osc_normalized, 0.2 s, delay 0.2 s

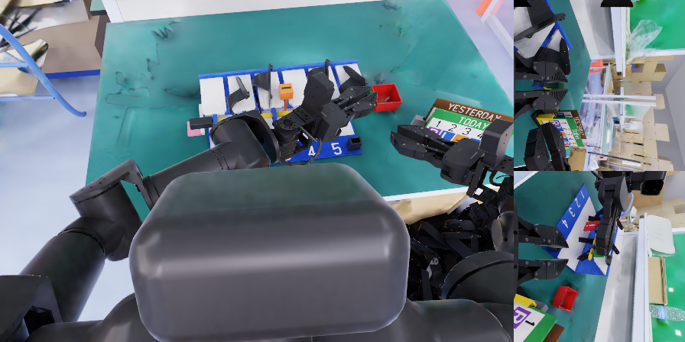R 448 -356 126, 75 56 -35, 60 -80 0, 22. L 524 -287 178, 55 -82 -18, -83 -56 0, 12. Camera 5 4 775, 50 -4 -87, -7 -100 0

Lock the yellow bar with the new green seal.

[0.000, 0.000, 0.000, 0.000, 0.000, 0.000, 0.56, -0.003, -0.002, 0.001, 0.000, 0.000, 0.000, 1.00]
